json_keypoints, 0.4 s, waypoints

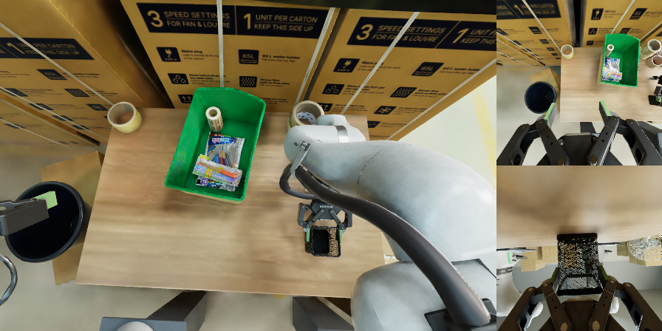R 314 -211 72, -91 -1 -41, 1 -100 1, 77. L 350 366 400, 49 1 -87, 3 -100 0, 86. Camera 293 -1 796, 31 1 -95, 5 -100 0
{"right": {"points": [423.5, -210.0, 121.7, 313.9, -162.6, 71.7, 314.5, -260.1, 72.9]}, "left": {"points": [290.5, 363.8, 504.8, 351.5, 312.8, 400.5, 348.0, 418.4, 400.4]}}

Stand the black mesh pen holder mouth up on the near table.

{"right": {"points": [421.1, -207.5, 120.9, 311.4, -154.7, 72.3, 311.2, -260.3, 72.8]}}
